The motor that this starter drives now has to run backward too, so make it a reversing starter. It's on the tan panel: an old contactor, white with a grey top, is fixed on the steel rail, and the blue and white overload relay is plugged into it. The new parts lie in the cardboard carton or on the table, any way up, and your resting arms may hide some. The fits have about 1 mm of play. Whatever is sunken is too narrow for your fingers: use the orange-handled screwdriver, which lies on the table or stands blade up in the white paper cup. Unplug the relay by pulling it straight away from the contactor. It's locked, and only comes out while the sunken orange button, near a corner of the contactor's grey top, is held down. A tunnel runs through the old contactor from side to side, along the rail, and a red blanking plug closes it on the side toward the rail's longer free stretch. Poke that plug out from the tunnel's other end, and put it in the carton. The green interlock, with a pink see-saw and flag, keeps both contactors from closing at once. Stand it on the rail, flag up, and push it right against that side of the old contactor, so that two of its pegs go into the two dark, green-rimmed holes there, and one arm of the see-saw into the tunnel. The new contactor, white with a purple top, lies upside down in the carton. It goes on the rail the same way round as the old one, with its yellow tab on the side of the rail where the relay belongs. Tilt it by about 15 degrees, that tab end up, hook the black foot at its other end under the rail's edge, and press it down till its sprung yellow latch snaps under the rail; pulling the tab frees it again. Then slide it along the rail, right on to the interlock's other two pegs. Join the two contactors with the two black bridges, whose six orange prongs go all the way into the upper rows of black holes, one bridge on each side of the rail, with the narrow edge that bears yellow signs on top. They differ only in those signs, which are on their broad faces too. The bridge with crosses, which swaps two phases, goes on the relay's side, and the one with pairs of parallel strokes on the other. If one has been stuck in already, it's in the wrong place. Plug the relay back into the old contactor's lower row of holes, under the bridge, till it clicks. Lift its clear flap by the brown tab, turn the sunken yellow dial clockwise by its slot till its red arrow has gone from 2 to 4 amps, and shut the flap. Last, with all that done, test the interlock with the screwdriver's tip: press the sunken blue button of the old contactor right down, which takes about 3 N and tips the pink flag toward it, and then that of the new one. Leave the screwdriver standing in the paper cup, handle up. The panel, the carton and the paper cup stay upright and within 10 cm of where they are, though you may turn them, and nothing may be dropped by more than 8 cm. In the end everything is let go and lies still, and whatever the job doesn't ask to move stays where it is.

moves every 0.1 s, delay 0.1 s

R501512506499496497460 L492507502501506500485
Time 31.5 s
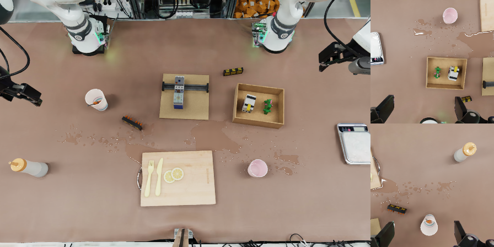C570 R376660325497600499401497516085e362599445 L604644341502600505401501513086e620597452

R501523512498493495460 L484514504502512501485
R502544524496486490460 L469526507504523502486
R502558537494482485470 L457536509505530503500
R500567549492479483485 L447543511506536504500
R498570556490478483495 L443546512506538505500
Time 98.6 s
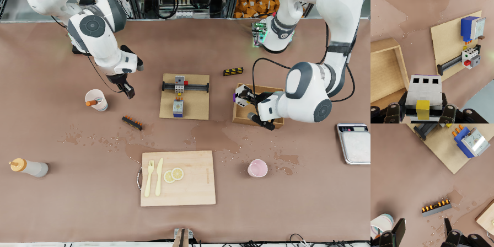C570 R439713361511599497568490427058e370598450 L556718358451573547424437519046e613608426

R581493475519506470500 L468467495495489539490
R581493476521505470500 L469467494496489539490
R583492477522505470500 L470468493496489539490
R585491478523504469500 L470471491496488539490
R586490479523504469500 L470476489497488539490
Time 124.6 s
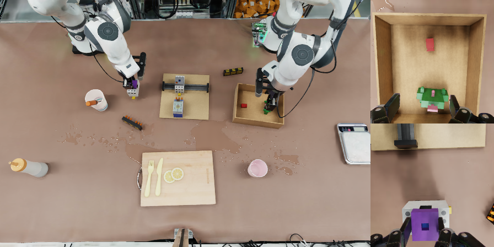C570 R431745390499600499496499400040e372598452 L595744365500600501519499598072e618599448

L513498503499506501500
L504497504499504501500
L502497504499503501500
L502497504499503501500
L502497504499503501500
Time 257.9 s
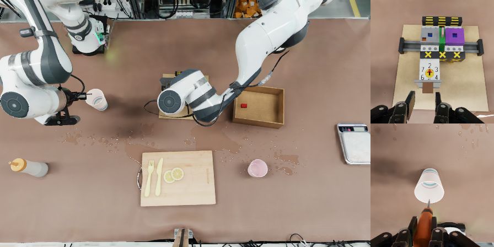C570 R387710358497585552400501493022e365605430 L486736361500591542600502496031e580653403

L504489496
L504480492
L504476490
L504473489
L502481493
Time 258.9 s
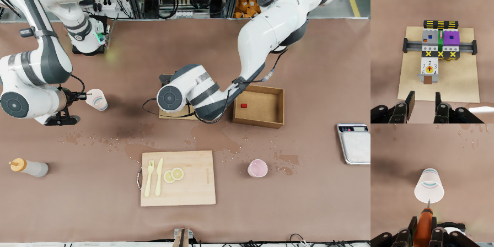C570 R387710358497585552400501493022e365605430 L487726357500591541600501497031e578652404

L501505500
L499504499
L499503499
hold
hold
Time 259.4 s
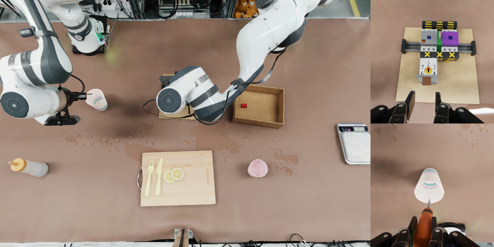C570 R387710358497585552400501493022e365605430 L486727357501591542600501496031e577654404

hold
hold
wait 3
R503488500499495497490 L506494500500495500500
R506476501498490494490 L510488501499490501500
R517462502496480489490 L519486502499479503500
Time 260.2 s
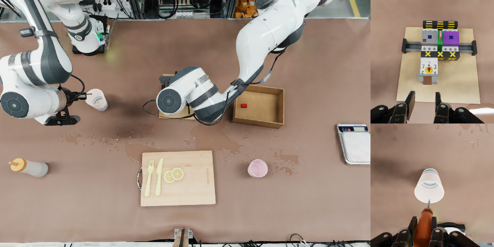C570 R388710358497586551400502491022e365604431 L486727356500591542600501498031e581651403

R526450505494473485490 L529485506499470505500
R536447508493468483490 L541492512502464506500
R542450511493465481490 L552500518504461505500
R545458512494463481490 L556512522506460505500
R546465512494463482490 L555521524507459505500
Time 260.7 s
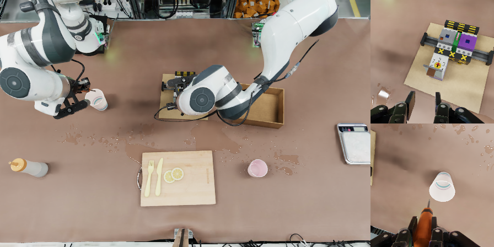C570 R400695359496591542414518453022e367601439 L493723353473589537592512537031e600635402

R547472512495463483490 L552528524510459506500
R548476510495462483490 L549531523512459506500
R549480508494462483490 L547536521514460507500
R550481507494462483490 L545539518515461508500
R550483507494461484490 L542545516517463508500
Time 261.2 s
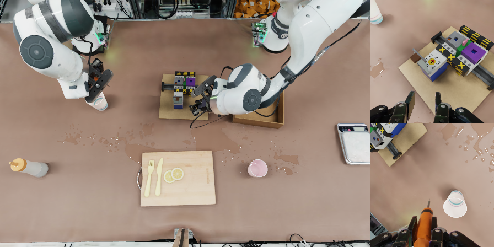C570 R419688364496595532455527415022e369599445 L510737357445578530559511580031e621626405

R550484508493461485490 L539550515518466509500
R551485508493461486490 L528545513515474508500
R551486508493461487490 L517538510512480508500e531527483
R550488508494460488490 L505522507507487506500e519519489
R549489507494460489490 L499508505504491504500
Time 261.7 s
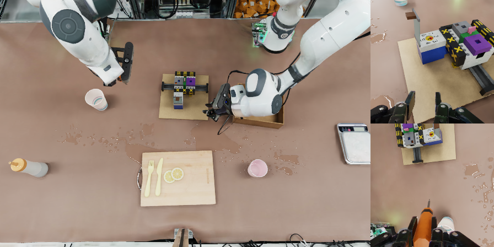C570 R439685368498597522506522403022e372599448 L519752359432569526537502593031e632631401

R549492506493460491490 L498500504502494502500
R549494504493459492490 L499496504501495501500
R548498502493459493490 L501495503500496500500
R548500500492458494490 L502496503500496500500
R548504498492458496490 L504498504500497500500
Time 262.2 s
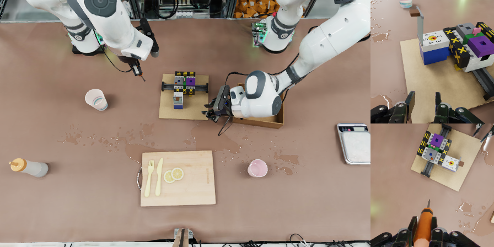C570 R455684372500599514550512415022e375599448 L518752359430567524534502594031e634633400

R549506497492458497490 L505499505
R549509497493458497490 L506500504
R550510496493458498490 L504500502
R548513495493458499490 L502499501
R547516495493458499490
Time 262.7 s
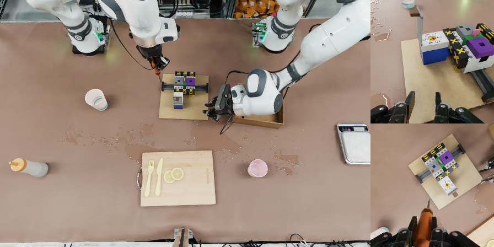C570 R472688375500600504587502451022e380601445 L519752360430567523532501595031e635633400

R544522496493458500490
R541527496493459501490
R530534494495468501490
R520539493496477501490
R511542491498486501490
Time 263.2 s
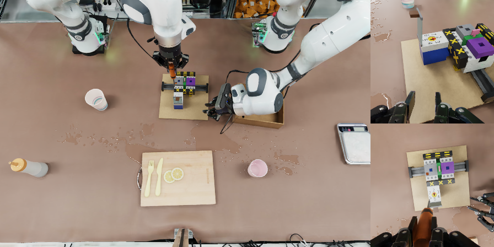C570 R485700376501600497600499494022e386605439 L519751360430568523533502594031e635632401

R504545492498492501490
R500541493498495501490
R499536495498496501490
R498522495498497501490
R498511494
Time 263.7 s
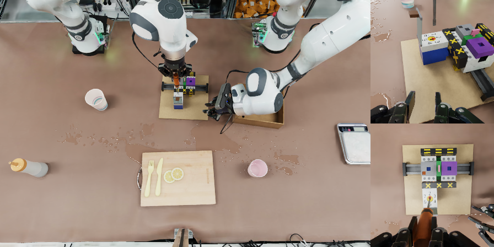C570 R486714376501600497600499499022e388608435 L519751361430568523533502594031e635632401

R498502493
R498499493
R498499493
R498499493
R499499495
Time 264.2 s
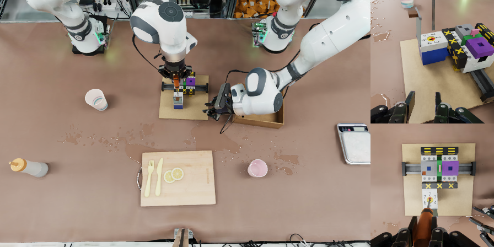C570 R486714375500600496600500499022e389608435 L519752361430568523533501594031e634632401

R499499496
R500499498
hold
hold
hold
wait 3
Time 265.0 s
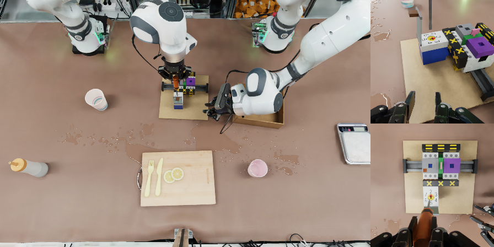C570 R486714374500600495600500500022e389608435 L519752360430568523533502594031e634632401

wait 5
R500503501
R501505501501498500490
R501508501
R501510502501497500490
R502513502
R502514502500497500490
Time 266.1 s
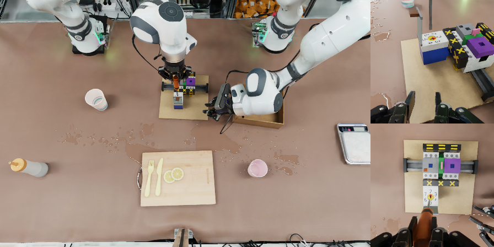C570 R486715374500600495600500503022e389609434 L519752360430568523533502594031e634632401

R502515502
R502515501500497500490
R501512502
R500510501
R500507501
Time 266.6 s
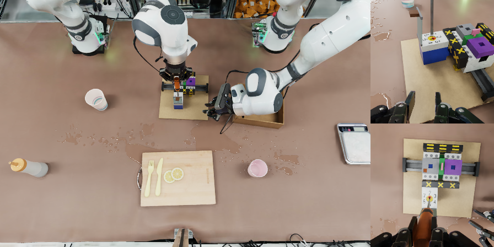C570 R487718374500600495600501506022e390610433 L519752360430568523533501594031e634632401

R500506501
R500506501
R500506501
R499506501
R499505501
R499503501
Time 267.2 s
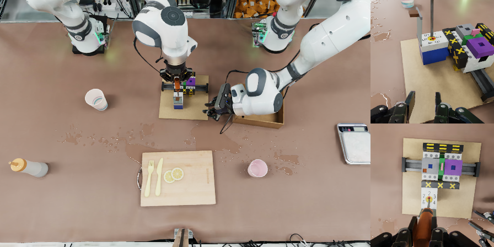C570 R487719374500600495600500506022e390610433 L519752360430568523533501594031e634632401

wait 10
R499498499
R499498499
R499499499
hold
hold
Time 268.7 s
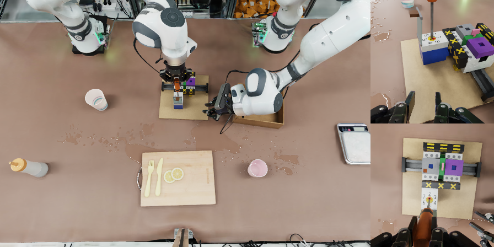C570 R487720374500600495600500506022e390610433 L519752360430568523533501594031e634632401

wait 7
R500500500
R500502500
R500504500
R500506501
R500506501
R500506501
R499506501
R499506501
R500505501
R500504500
R500502499
R500502499
hold
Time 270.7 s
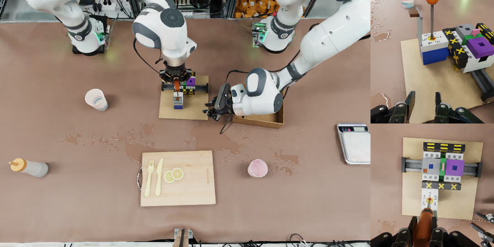C570 R486721374500600495600500506022e390610433 L519752360430568523533501594031e634632401

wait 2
R501502499
R501502498
R501502498
R501501498
R501500498
R502499499
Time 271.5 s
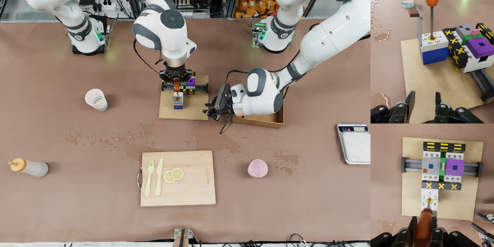C570 R487721374500600495600500506022e390610433 L519752360430568523533501594031e634632401

R502499499
R502499499
R502499499
R502499499
R502499499
R502499499
R502499499
R502499499
R501499499
hold
R501500499500505500490
R501500500500509500490
R501500500500518500490
R501500500500525500490
R502500500500531500490
R501500499501535500490
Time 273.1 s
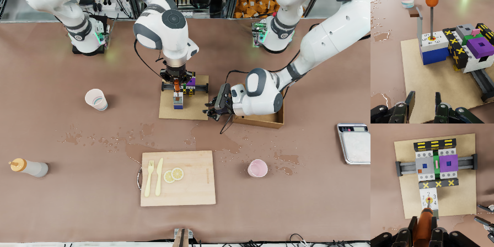C570 R487721374499600495598500482022e391611433 L519752360430568523533501594031e634632401

R502500499501537500490
R501500499501537500490
R501500499502538499490
R501500499502538499490
R501500499502538498490
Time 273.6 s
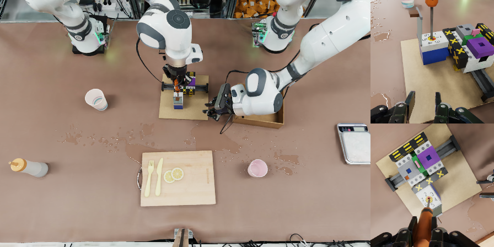C570 R487721374495600495579500439022e393612433 L519752360430568523533501594031e634632401

R502500499502538498490
R502500500502538498490
R502500500502538498490
R503500499502538498490
R503500499502538498490
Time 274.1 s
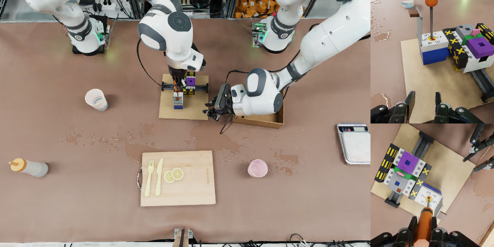C570 R487721374494600497540500409022e395612433 L519752360430568523533501594031e634632401

R503500499502539498490
R503500498502539498490
R503500498502538498490
R503500498502538498490
R503500498501538498490
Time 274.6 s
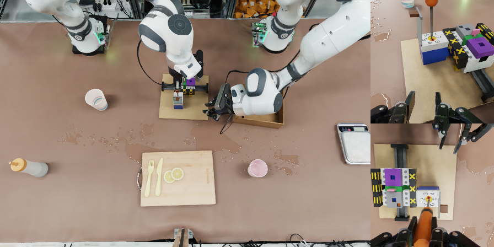C570 R487721374493600500487499401022e396613434 L519752360430568523533501594031e634632401

R503500498501539498490
R503500497501538498490
R503500497501537498490
R503500497501531497490
R503500496501524497490
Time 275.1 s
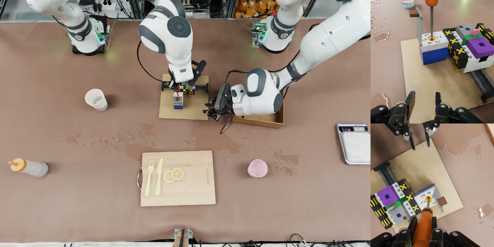C570 R488721374493600502445498416022e397613434 L519752360430568523533501594031e634632401

R503500496501515497490
R503500496501509497490
R503500497501505497490
R503500497501503497490
R503500497501502497490
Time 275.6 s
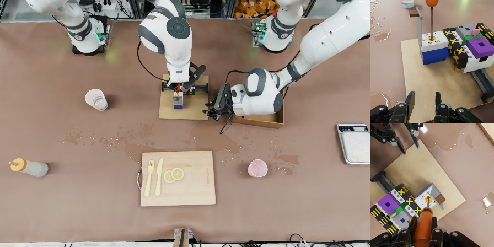C570 R488721374494600503438498422022e397613434 L519752360430568523533501594031e634632401

R503500497501502497490
R503500497
R503500498
R502500499
hold
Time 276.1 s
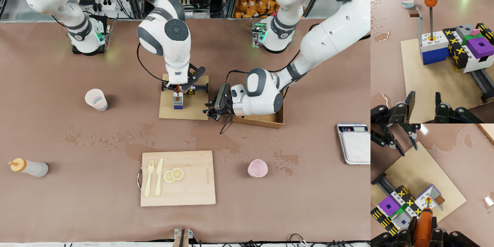C570 R488721373495600504436500423022e397613434 L519752360430568523533501594031e634632401

hold
hold
hold
hold
R499500502
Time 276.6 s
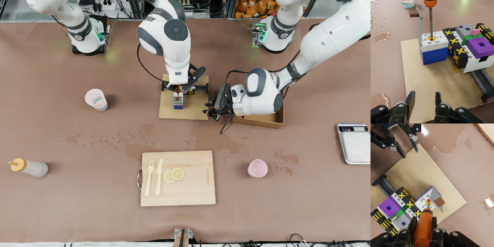C570 R488721373496600503436500423022e397613434 L519752360430568523533501594031e634632401

R499500502
R499500502
R499500502501495500490
R499500503501490500490
R499499503500487500490
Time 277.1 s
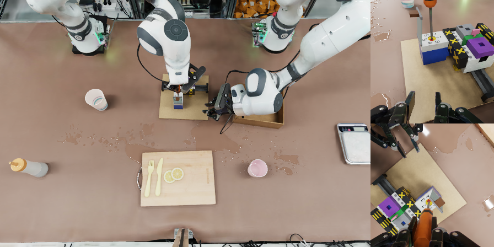C570 R488721373496600503440501420022e397613434 L519752360430568523533501594031e634632401

R498498503500487501490
R498493503500491501490
R498488503500495501490
R498484503
R498480503
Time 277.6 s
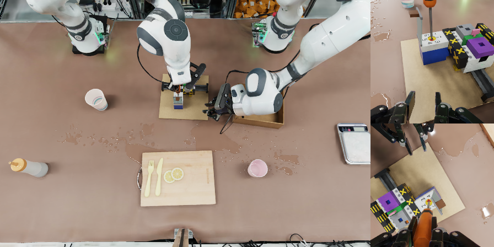C570 R489721373497600503449501414022e397613434 L519752360430568523533501594031e634632401

R498480503
R498482503
R496485504
R494489506
R492491508501499503490
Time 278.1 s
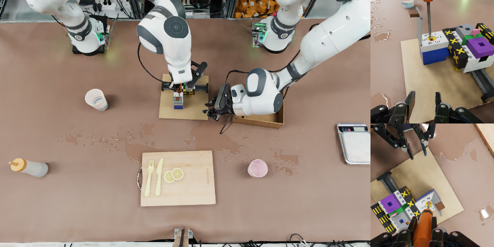C570 R490718372498600502449501414022e397613435 L519752360430568523533501594031e634632401

R492492508501499503490
R493492507
R494494504
R495496501
R496500498
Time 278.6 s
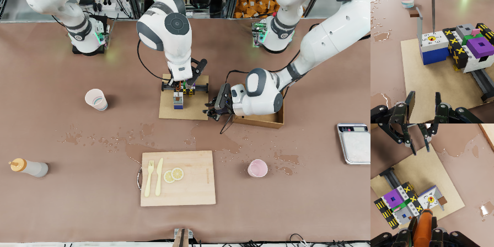C570 R489716374496600504450501414022e396612435 L519752360430568523533501594031e634632401

R497502498
R498503498
R499503499
R500503500
R500503500
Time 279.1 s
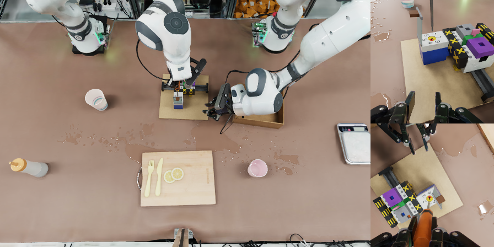C570 R488716373495600503450500413022e396612435 L519752360430568523533501594031e634632401

R500503500
R501502500
hold
hold
hold
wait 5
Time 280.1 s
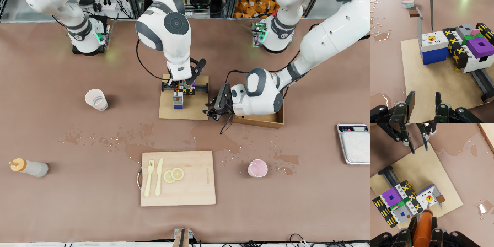C570 R488716374495600503450500414022e396612435 L519752360430568523533501594031e634632401

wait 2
R500489500 L496489500498503498500
R500477500 L492477500495506497500
R497457501500502500490 L484461500490514493500
R493439502500504500490 L479448500485521488500
R474445508500515500490 L475445500482526484500
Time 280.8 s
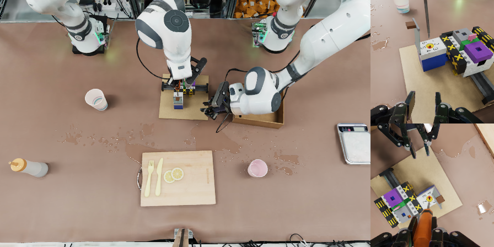C570 R488710373496600502448500414022e394610437 L515745361433569527544508589031e630629403

R456459513500526500490 L472444499480529482500
R440478518501533500490 L471451498480531482500
R430491522502537499490 L472457496482532483500
R428496525503539498490 L472465495485533485500
R429496527502540496490 L470471493488533487500
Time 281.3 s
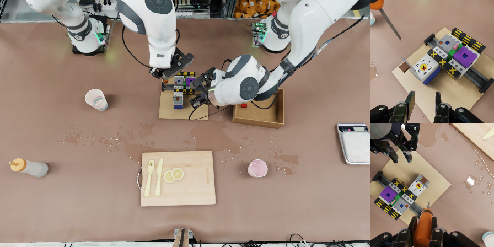C570 R472701374494600501420496440022e384603446 L504728362461587532579513560031e614622409

R430495528502540496490 L468479493490534488500
R432494529502540495490 L464484493493536490500
R433493529502540495490 L460495494497536491500
R434493528502540495490 L458504494499535492500
R437493527502538495490 L462513494501528494500
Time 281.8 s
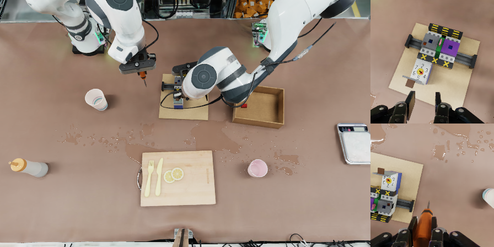C570 R448701380495600503401496487022e369597458 L496721362492594533598502518031e598629407

R441494526502537494490 L467517495502522496500
R454494522502530494490 L476513496502513499500
R465494519501523494490 L484505496501507500500
R480494515501514494490 L490496497500504501500
R492494512502508495490 L494490498499503501500
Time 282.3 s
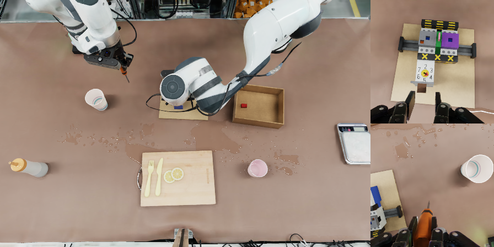C570 R430701385497600503403497523022e358596470 L489728361500593536600499502031e585643404

R499494510502504495490 L494488500499503500500
R502494508502503495490 L494490502499503500500
R502495507502502495490 L494492503
R502495507502502495490 L495496503
R501495506502501496490 L498499502
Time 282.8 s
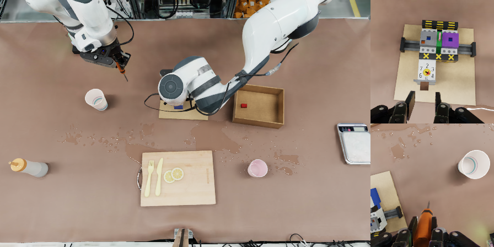C570 R430701386499600504404498526022e356596472 L487726361501594535600499499031e584643404

R499495504501500497490
R499496503 L502500499
R499498502 L502499499
L501498500
L500498502
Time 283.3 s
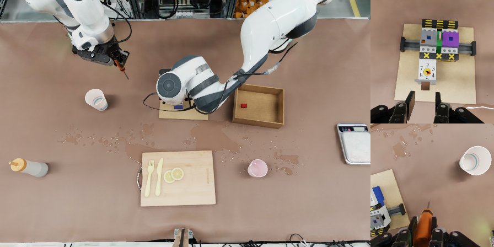C570 R429699387502600505404501527022e355596474 L487726360502594534600499499031e583643405

L500499502
L500499503
L500499503
L500499503
L500499503
L500499502
